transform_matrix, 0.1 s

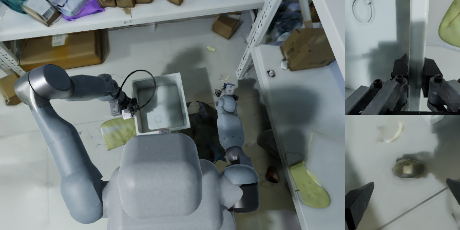R 579 -366 56, 55 -21 -81, -37 -93 -1, 92. L 440 128 253, 3 -33 -95, -9 94 -33, 12. Camera -40 -23 1554, 32 -1 -95, -7 -100 -1
right matrix: 0.744 -0.373 0.554 0.579 -0.308 -0.928 -0.211 -0.366 0.593 -0.014 -0.805 0.056; gripper: 0.092
left matrix: -0.996 -0.089 0.031 0.440 -0.094 0.941 -0.326 0.128 0.000 -0.327 -0.945 0.253; gripper: 0.012

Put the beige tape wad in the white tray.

right matrix: 0.750 -0.371 0.548 0.592 -0.303 -0.929 -0.214 -0.372 0.588 -0.006 -0.809 0.032
left matrix: -0.995 -0.090 0.031 0.440 -0.095 0.940 -0.326 0.128 0.000 -0.328 -0.945 0.253; gripper: 0.000
